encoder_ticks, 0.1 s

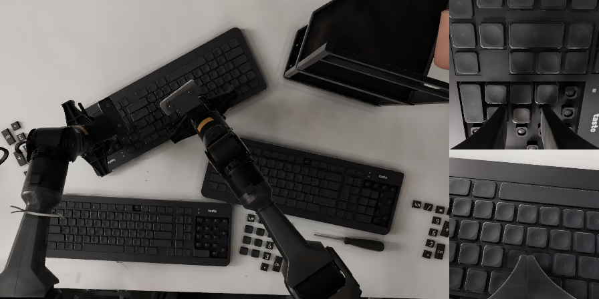R joints 41 147 -126 1 40 0, 491 96 25, 42 34 -84, 62 -78 0, 0. L joints -1 122 -84 -2 55 64, 406 302 28, -1 0 -100, -88 -48 1, 30. Camera 470 14 872, -10 2 -99, 3 -100 -2
2517,3717,609,2057,2501,2047,0,2042,3433,1097,2020,2679,2775,30

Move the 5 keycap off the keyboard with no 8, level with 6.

2517,3733,626,2057,2516,2047,0,2055,3439,1092,2018,2681,2792,31
